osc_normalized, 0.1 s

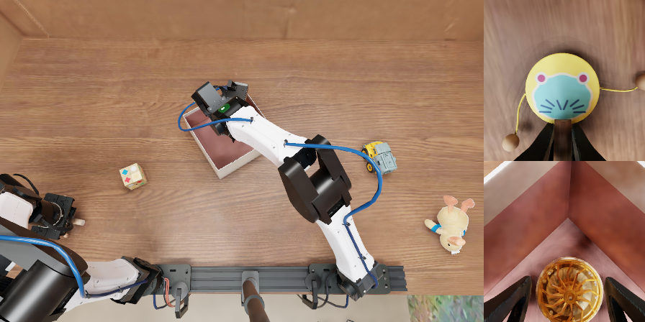R 456 41 27, 51 -13 -85, -22 -98 2, 62. L 148 488 18, 0 12 -99, 98 -18 -2, 14. Camera 63 35 791, 31 -2 -95, 0 -100 2

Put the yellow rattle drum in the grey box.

[0.000, 0.000, 0.000, 0.000, 0.000, 0.000, -0.35, 0.024, -0.061, 0.058, 0.001, 0.001, -0.027, 1.00]
